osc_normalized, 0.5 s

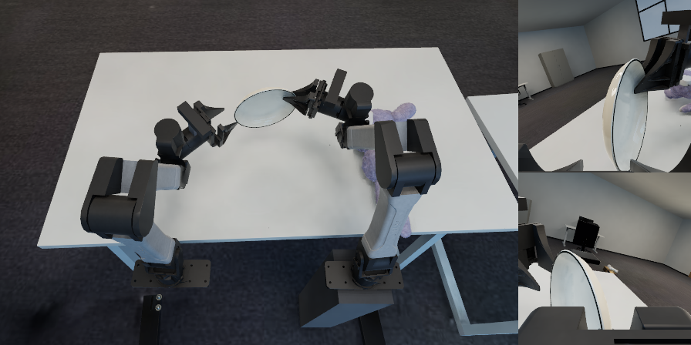R 444 -53 200, 33 94 10, 89 -35 30, 10. L 385 115 178, 69 -72 7, -68 -68 -27, 52. Camera -184 33 846, 51 -1 -86, 1 -100 1

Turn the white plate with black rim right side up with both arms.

[0.003, -0.002, 0.002, 0.000, 0.000, 0.000, 1.00, 0.001, 0.006, 0.004, -0.001, -0.003, 0.000, -0.40]
